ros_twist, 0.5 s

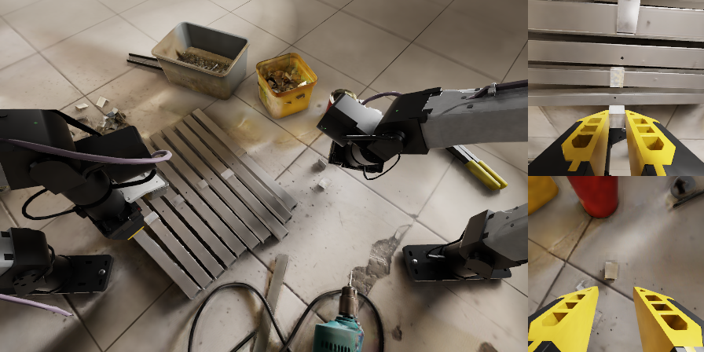R 237 -214 52, 48 -12 -87, -25 -97 0, 43. L 82 257 66, -5 4 -100, -68 -73 0, 18. Camera -86 0 547, 49 -2 -87, -3 -100 1

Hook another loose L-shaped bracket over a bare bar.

right_twist: {linear: {x: 0.000, y: 0.000, z: 0.000}, angular: {x: 0.00, y: 0.00, z: 0.00}}
right_gripper: {position: 0.044}
left_twist: {linear: {x: 0.001, y: 0.001, z: -0.003}, angular: {x: 0.00, y: 0.00, z: 0.00}}
left_gripper: {position: 0.000}
